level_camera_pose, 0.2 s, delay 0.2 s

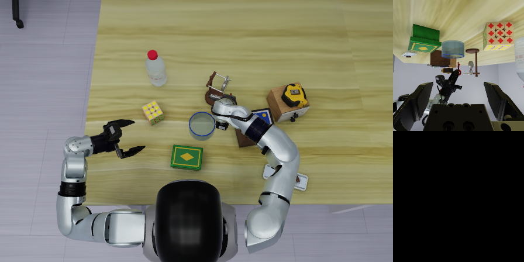R 114 873 422, 17 83 53, 96 -1 -28, 5. L -161 844 301, 82 42 39, -43 0 90, 79. Camera 975, 1 94 35, 100 -2 0
R529718356517583553596499472005 L460711325582542539457500590079

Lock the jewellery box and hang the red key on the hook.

R526716359518581555595499470000 L460711325582542539457500590080
